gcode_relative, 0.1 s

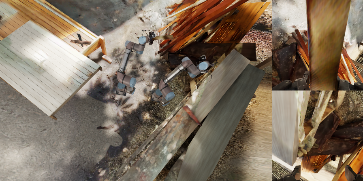R 200 -663 477, 61 -48 -63, 27 87 -41, 88. L 465 -28 414, 70 -42 -58, 70 21 68, 50. Camera -804 84 1822, 37 -1 -93, 16 -98 8

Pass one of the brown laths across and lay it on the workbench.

T1 G91 G1 X0.0 Y0.0 Z0.0 A0.0 B0.0 C0.0 S87.5
T2 G91 G1 X0.1 Y0.4 Z-0.1 A0.0 B0.0 C0.0 S9.8
